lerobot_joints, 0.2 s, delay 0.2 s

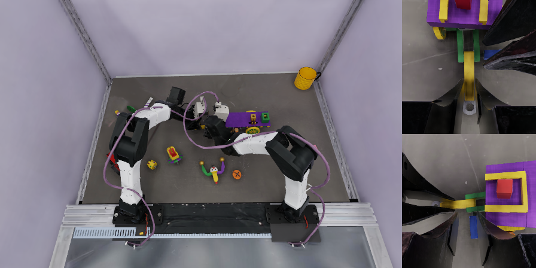R joints 48 108 58 18 30 36, 376 10 67, 85 21 -48, 7 -96 -28, 26. L joints -21 118 79 -23 44 53, 397 56 40, 7 -77 -64, -100 -9 0, 13. Camera -162 12 954, 49 4 -87, 0 -100 -4
{"right_j1.pos": 48.1, "right_j2.pos": 108.4, "right_j3.pos": 58.3, "right_j4.pos": 17.7, "right_j5.pos": 30.4, "right_j6.pos": 36.4, "right_grip.pos": 29, "left_j1.pos": -20.6, "left_j2.pos": 117.6, "left_j3.pos": 79.2, "left_j4.pos": -23.1, "left_j5.pos": 44.0, "left_j6.pos": 52.7, "left_grip.pos": 15}

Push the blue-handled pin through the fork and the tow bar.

{"right_j1.pos": 51.3, "right_j2.pos": 110.9, "right_j3.pos": 48.5, "right_j4.pos": 39.2, "right_j5.pos": 37.1, "right_j6.pos": 31.5, "right_grip.pos": 29, "left_j1.pos": -20.6, "left_j2.pos": 117.6, "left_j3.pos": 79.2, "left_j4.pos": -23.0, "left_j5.pos": 44.0, "left_j6.pos": 52.7, "left_grip.pos": 0}
